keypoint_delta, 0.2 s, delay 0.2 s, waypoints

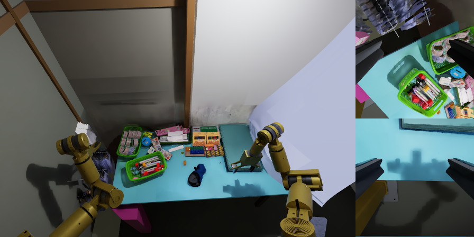R 371 1066 496, -2 100 3, 100 1 7, 91. L -490 995 557, -3 92 38, 32 -35 88, 91. Camera 1217, -1 76 65, 100 1 0

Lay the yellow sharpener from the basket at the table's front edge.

L594515522553493491516502514
